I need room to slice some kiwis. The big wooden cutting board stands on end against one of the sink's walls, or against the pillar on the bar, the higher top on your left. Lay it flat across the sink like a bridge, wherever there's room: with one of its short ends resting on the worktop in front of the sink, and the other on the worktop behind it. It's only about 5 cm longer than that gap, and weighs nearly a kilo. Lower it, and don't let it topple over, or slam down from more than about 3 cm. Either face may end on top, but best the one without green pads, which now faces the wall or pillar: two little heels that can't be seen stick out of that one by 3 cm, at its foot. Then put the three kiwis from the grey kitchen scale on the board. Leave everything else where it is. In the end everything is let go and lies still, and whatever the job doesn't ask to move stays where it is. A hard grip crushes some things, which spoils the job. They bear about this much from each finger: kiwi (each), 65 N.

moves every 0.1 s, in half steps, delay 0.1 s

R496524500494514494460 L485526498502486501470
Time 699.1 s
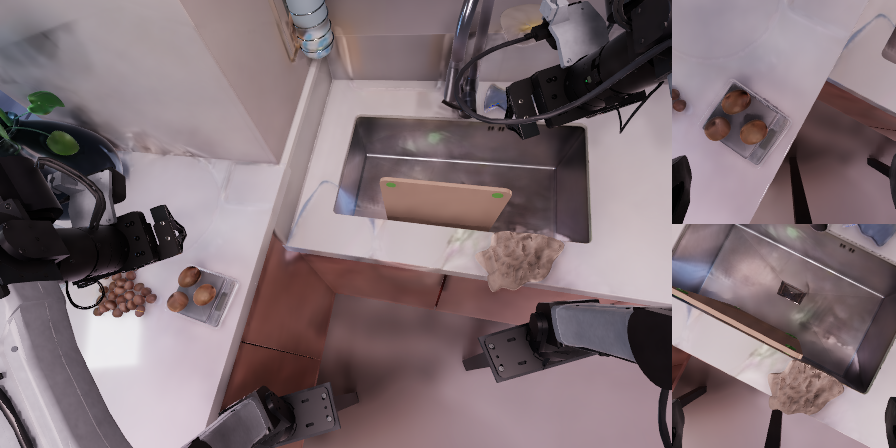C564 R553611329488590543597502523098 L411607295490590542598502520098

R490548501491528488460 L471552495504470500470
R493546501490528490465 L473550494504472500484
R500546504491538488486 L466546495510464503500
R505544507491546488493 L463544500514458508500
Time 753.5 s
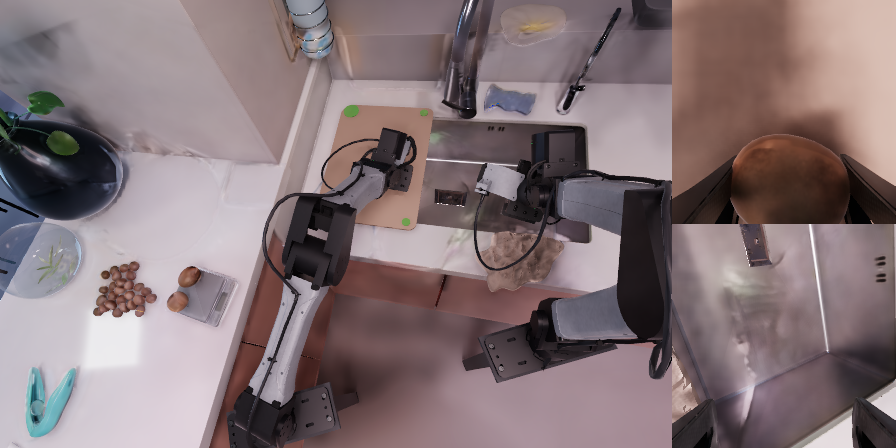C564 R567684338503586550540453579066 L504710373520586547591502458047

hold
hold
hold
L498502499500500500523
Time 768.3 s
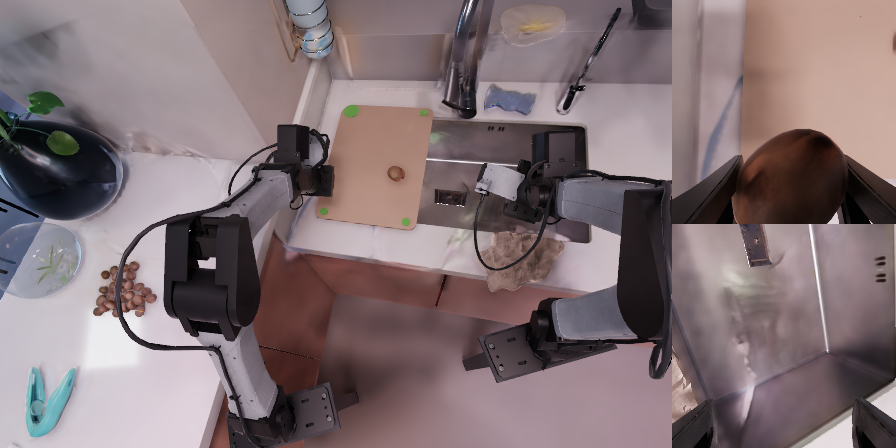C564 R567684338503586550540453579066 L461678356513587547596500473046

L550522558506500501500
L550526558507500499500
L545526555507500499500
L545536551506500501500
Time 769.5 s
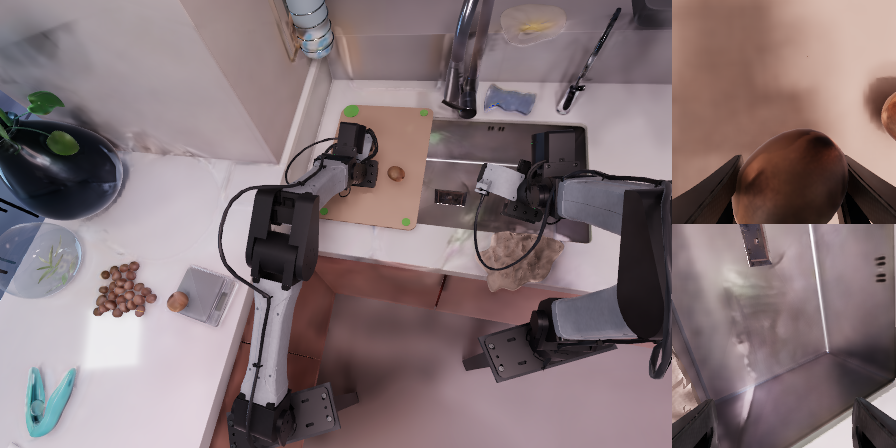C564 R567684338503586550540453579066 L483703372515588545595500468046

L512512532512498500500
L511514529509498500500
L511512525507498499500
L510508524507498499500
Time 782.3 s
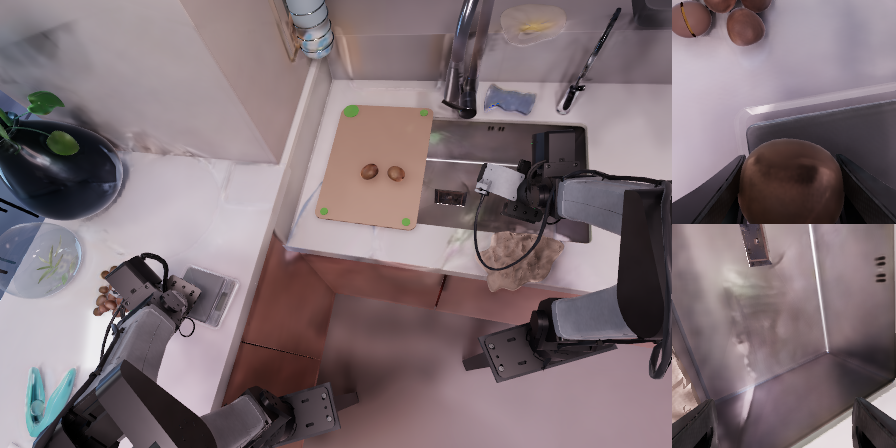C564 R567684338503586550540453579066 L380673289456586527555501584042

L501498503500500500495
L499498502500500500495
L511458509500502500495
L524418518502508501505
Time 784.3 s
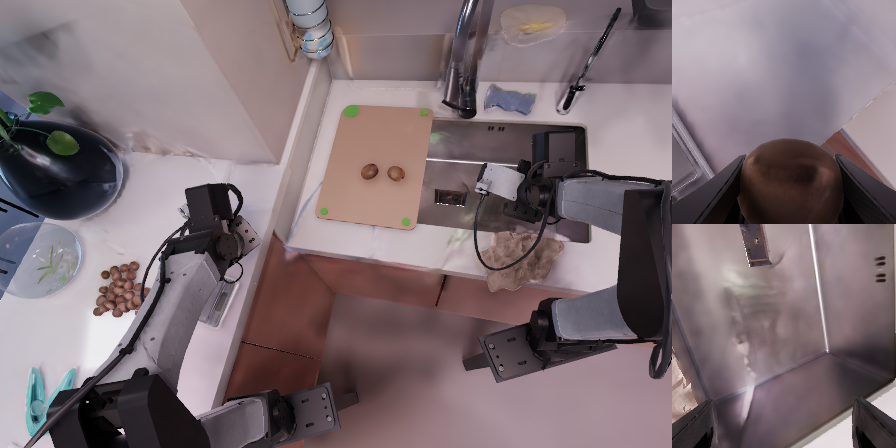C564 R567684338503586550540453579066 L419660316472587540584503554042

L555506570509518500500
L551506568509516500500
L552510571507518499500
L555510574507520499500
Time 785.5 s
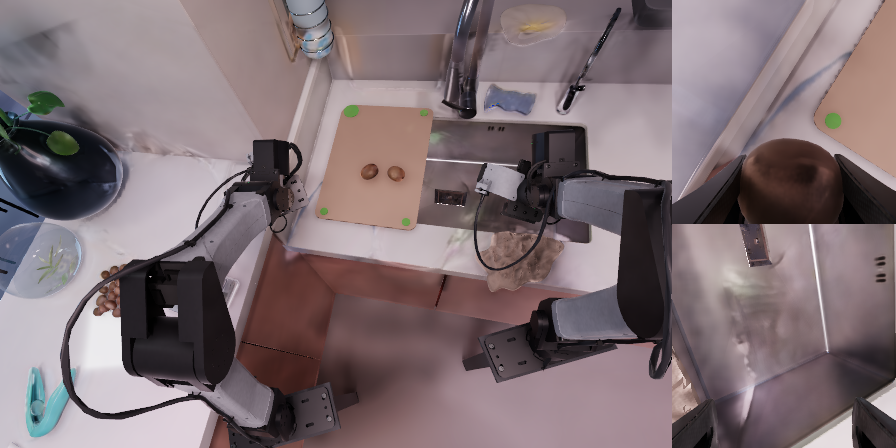C564 R567684338503586550540453579066 L442669344485587547597503525042

L553528578504532497500
L551526577506530497500
L552532575506530497500
L553538573504530497500
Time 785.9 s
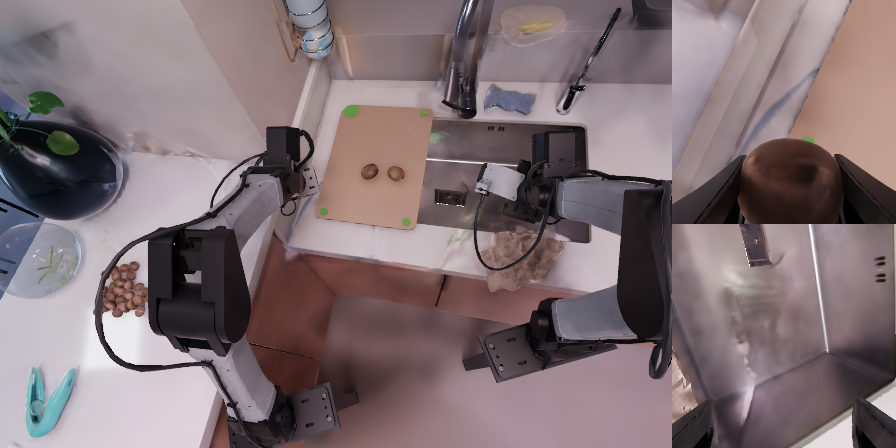C564 R567684338503586550540453579066 L448674354491587549599503513042

L550538570504528497500
L551542568504528497500
L552548563504528497500
L549546560505526496500
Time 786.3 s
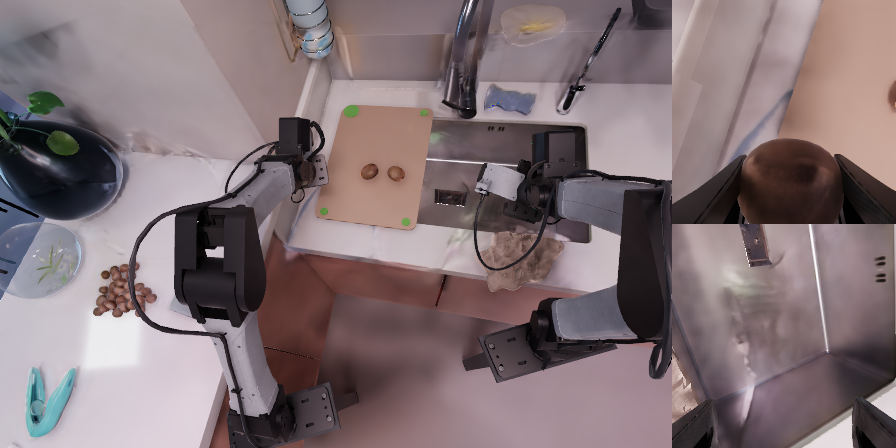C564 R567684338503586550540453579066 L453680364497587550600503501042

L550556558505526496500
L549562555502524497500
L549558552505522496500
L549566548504520497500
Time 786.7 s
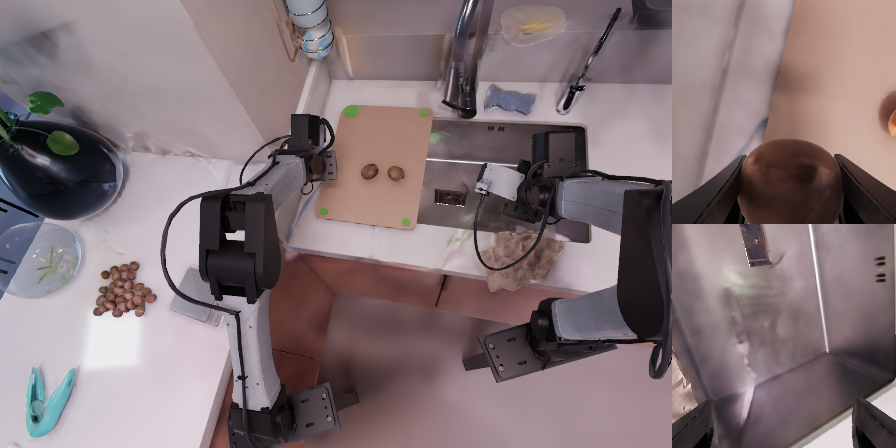C564 R567684338503586550540453579066 L458689372502587550600503492042

L546568537502518497500
L543566538505516496500
L534548526505512496500
L529540521505510496500
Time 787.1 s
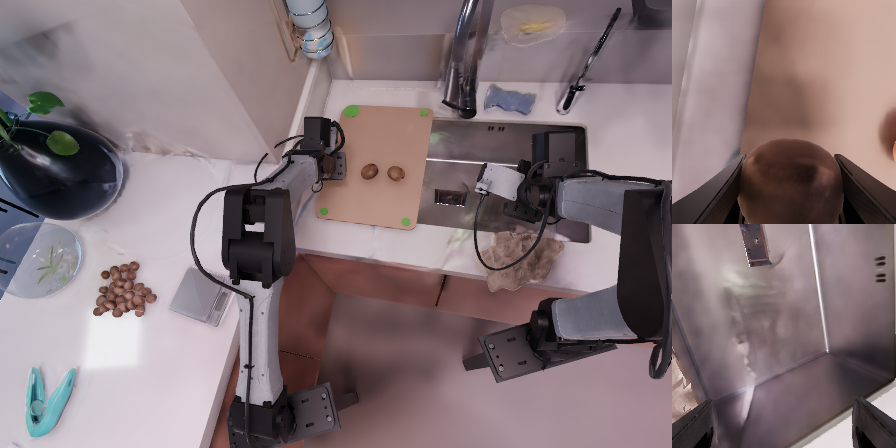C564 R567684338503586550540453579066 L463699377505587549599503485042

L528532520505508496500
L528532523507508495500
L525534516505506496500
L524534511502506497500
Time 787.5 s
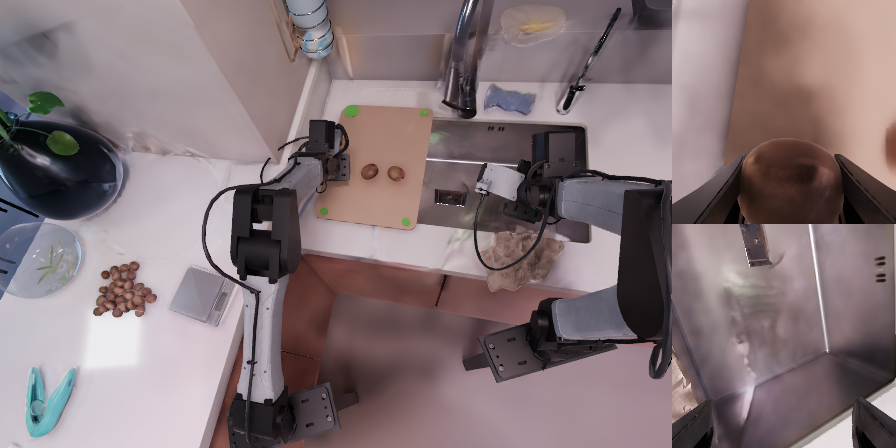C564 R567684338503586550540453579066 L464704380506587549599503484042

L521530512504506497500
L522526510505506496500
L522526510505506496500
L522526510503506495500
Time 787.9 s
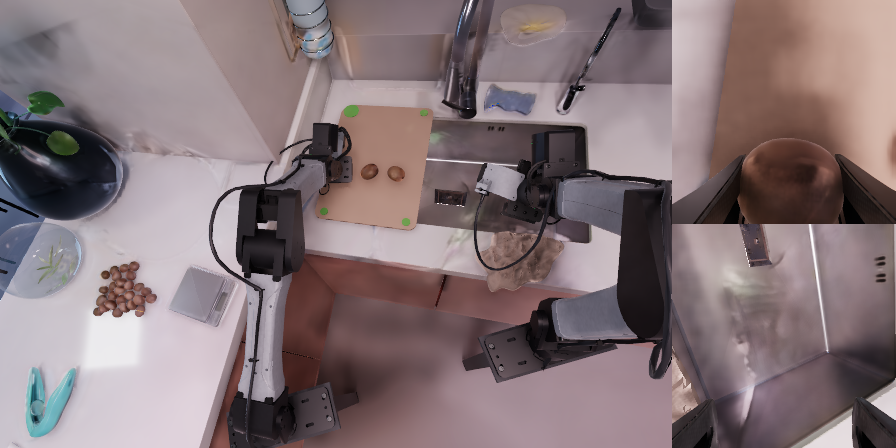C564 R567684338503586550540453579066 L465707380506587549599503483042

L522524510503506495500
L520518509503506495500
L518512505502506497500
L518510505504504497500
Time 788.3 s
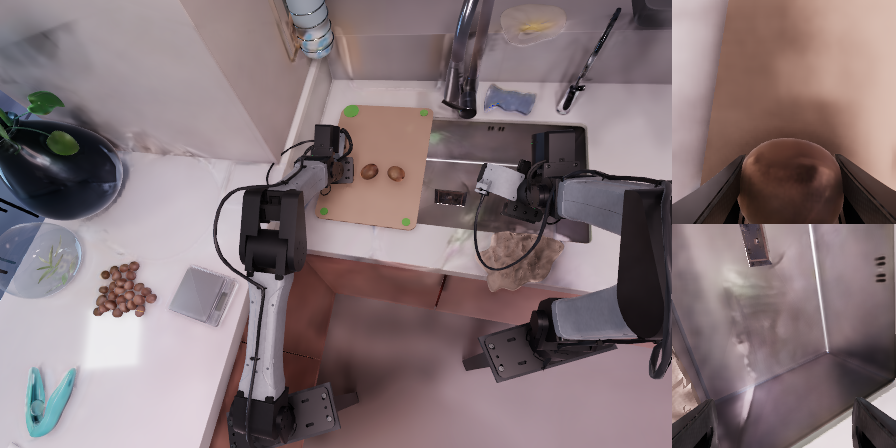C564 R567684338503586550540453579066 L466709381506587549599503483042

L517512503502504497500
L517512503502504497500
L515512502502504497500
L510506503
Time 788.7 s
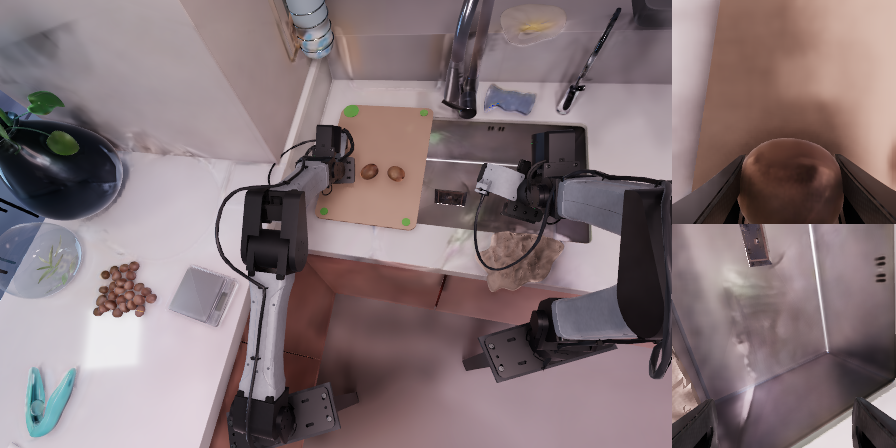C564 R567684338503586550540453579066 L467710381507587550598502482042

L504500505
hold
hold
hold
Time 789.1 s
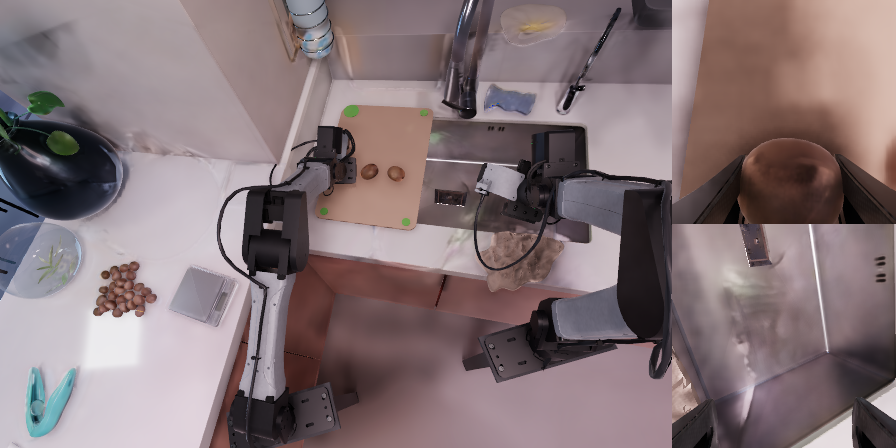C564 R567684338503586550540453579066 L468710382508586550598502481042

hold
L498502499500500500527
L498500499500500500527
L499502497500500500517
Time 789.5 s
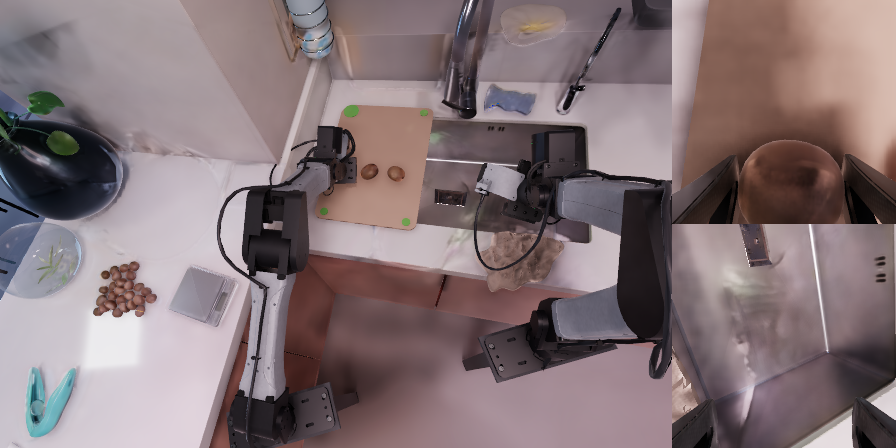C564 R567684338503586550540453579066 L468710382508586551598502481059

L497502496
L498504495
L498504495
L498504495
L498504495
L495464481
L491426467
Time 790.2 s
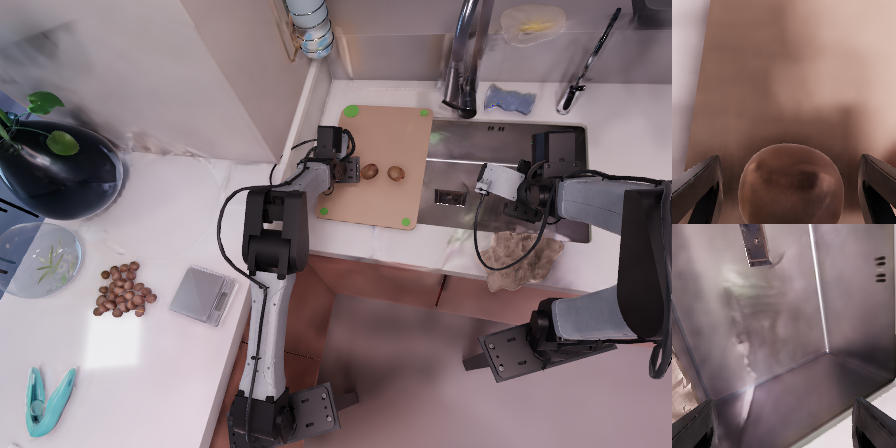C564 R567684338503586550540453579066 L468710382508586551598502481068

L487382458
L487340465
L492358489510500499500
L489364482508500498500
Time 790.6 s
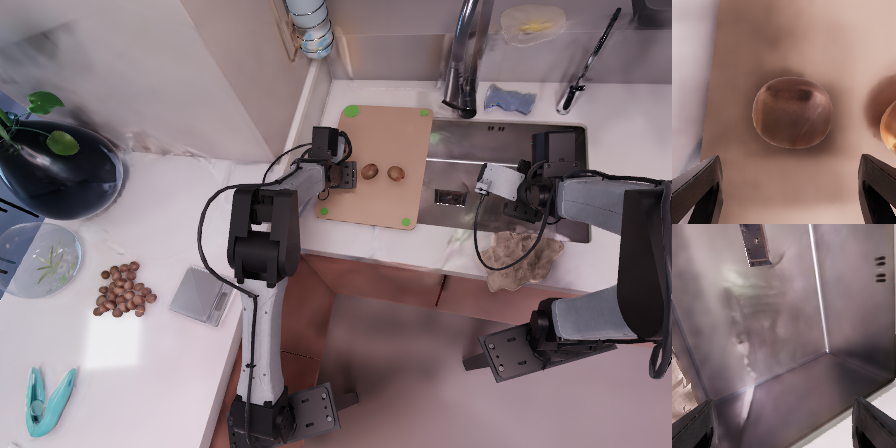C564 R567684338503586550540453579066 L466701374508587548598502481068

L486380464
L478380437
L476362436
L482384462
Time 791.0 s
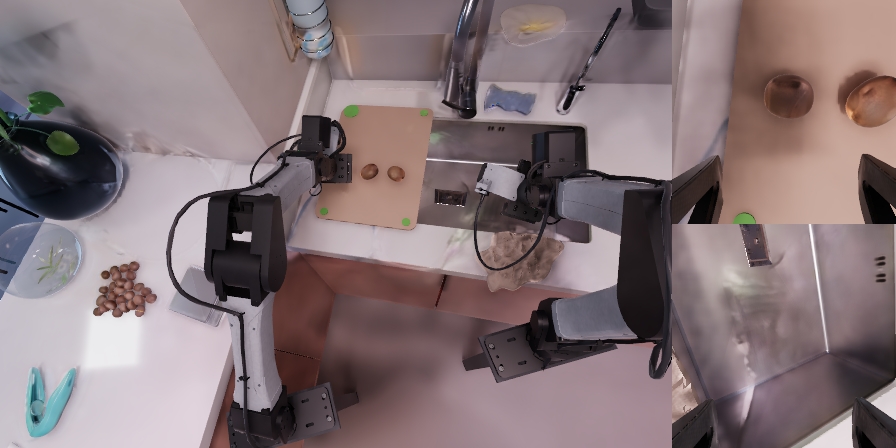C564 R567684338503586550540453579066 L466685368509587549598501480068

L485420482
L487464490
L486488488
L487488490
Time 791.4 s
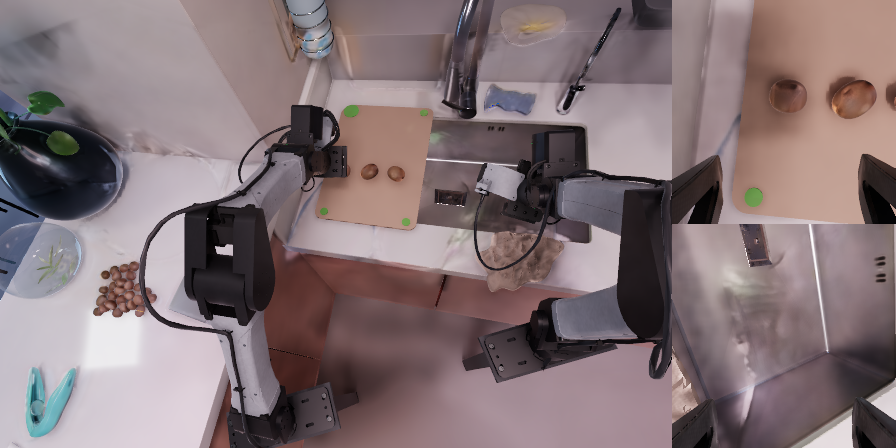C564 R567684338503586550540453579066 L465675366509586551598501480068

L489486491
L490484494
L495482497
L499478502
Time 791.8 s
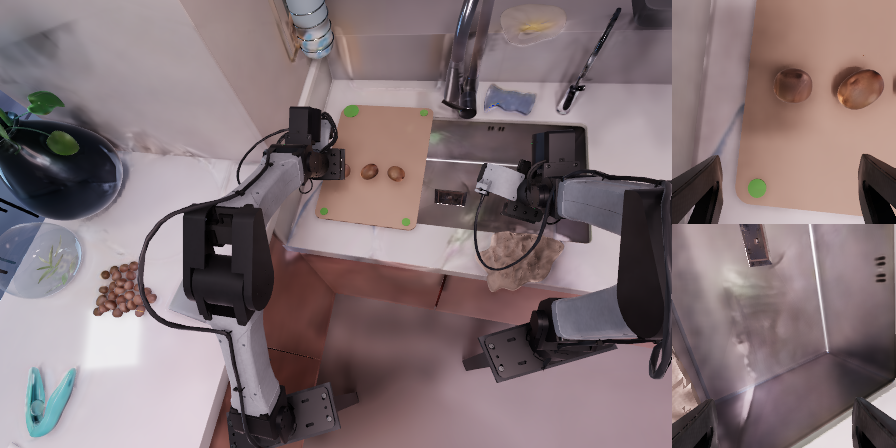C564 R567684338503586550540453579066 L463676364509587549598501480068

L503480504
L503488504
L501496503
hold
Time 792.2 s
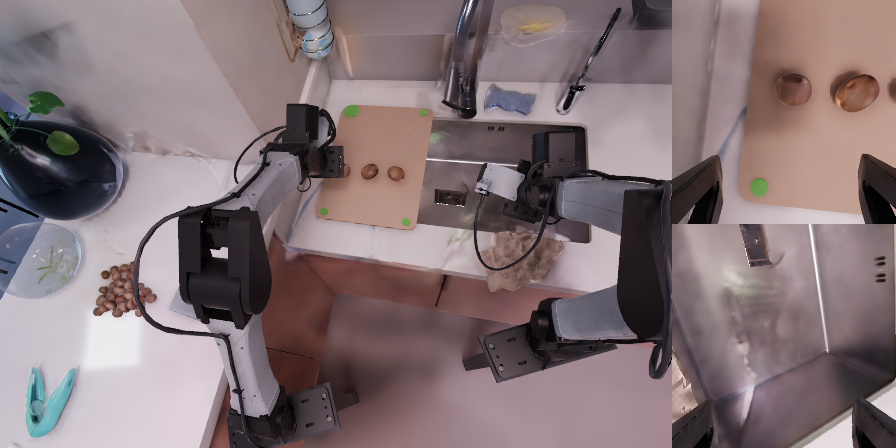C564 R567684338503586550540453579066 L463673364509586550598501481068

hold
hold
hold
hold
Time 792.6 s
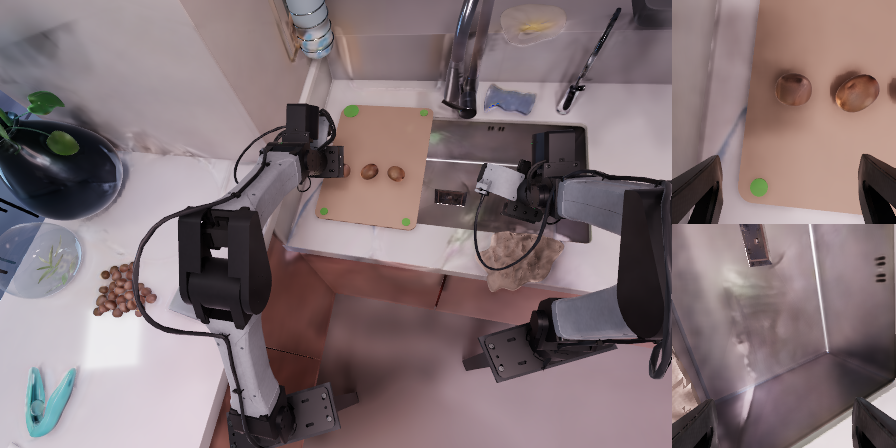C564 R567684338503586550540453579066 L463673364509586550598501481068

hold
hold
hold
hold
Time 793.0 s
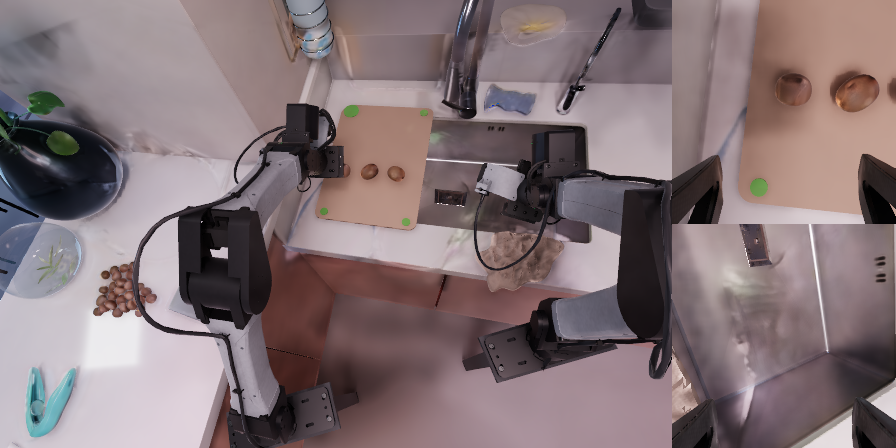C564 R567684338503586550540453579066 L463673364509586550598501481068

hold
hold
hold
hold
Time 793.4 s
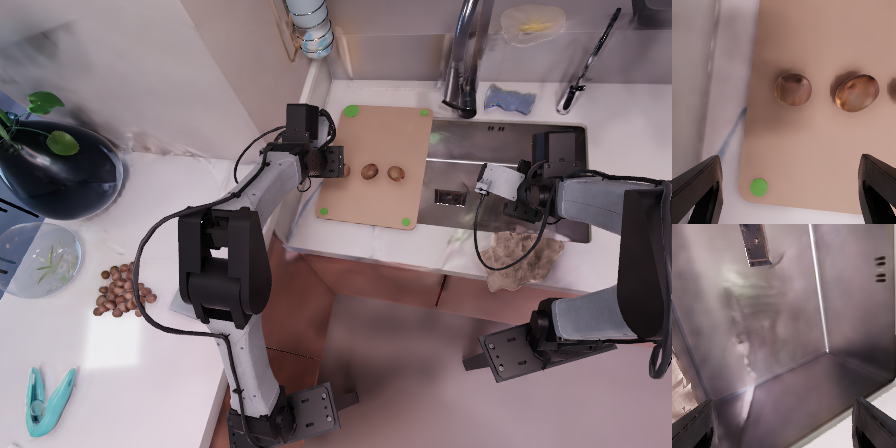C564 R567684338503586550540453579066 L463673364509586550598501481068

done
